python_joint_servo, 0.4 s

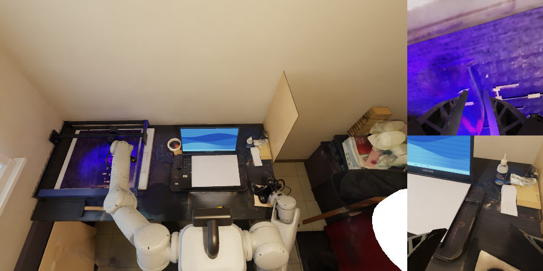R joints -120 -79 124 -134 -3 49 51, 356 -294 157, 77 23 -59, 27 -96 -2, 82. L joints 36 -47 -44 -41 53 -19 -69, 532 521 51, 17 29 -94, -96 26 -10, 24. Camera -82 31 1292, 55 -2 -84, -2 -100 0
right.servo_j([-2.092, -1.386, 2.169, -2.344, -0.056, 0.852, 0.890])
right.gripper.move(0.082)
left.servo_j([0.627, -0.825, -0.768, -0.721, 0.918, -0.323, -1.198])
left.gripper.move(0.024)

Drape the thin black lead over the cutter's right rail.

left.servo_j([0.627, -0.836, -0.762, -0.692, 0.927, -0.330, -1.173])
